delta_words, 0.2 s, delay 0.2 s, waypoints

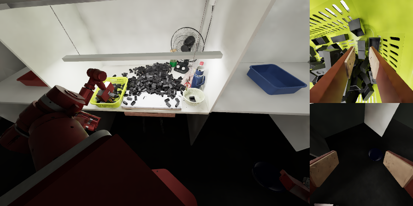R 655 688 62, 49 65 58, 76 0 -65, 74. L -399 621 604, 4 99 13, -28 14 -95, 23. Base. Head 42 50. Camera 663, -5 75 66, 100 6 0

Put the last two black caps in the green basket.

R right 0 L up 50 near 10 tipaway 0 open 2 B500500500 E500500
